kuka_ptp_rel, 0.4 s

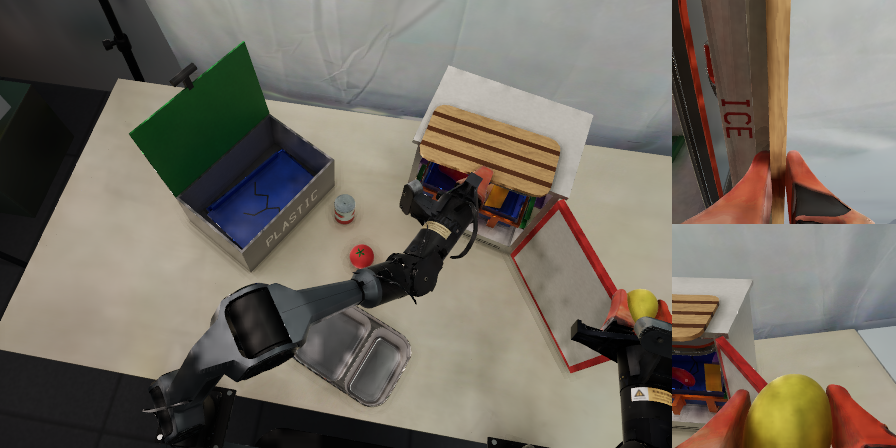R joints -7 32 -43 9 34 -9, 217 -327 358, 94 -16 -29, -16 -99 2, 41. L joints -56 120 -88 -48 -36 -50, 433 -138 272, 88 -47 0, 0 0 100, 7. Camera -19 33 970, 42 7 -90, 17 -99 0

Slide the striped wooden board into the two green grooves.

R: GRIP(36.3)
L: PTP_REL {A1 -5.87, A2 -7.70, A3 12.33, A4 -2.46, A5 -6.76, A6 -0.60}
L: GRIP(0.0)
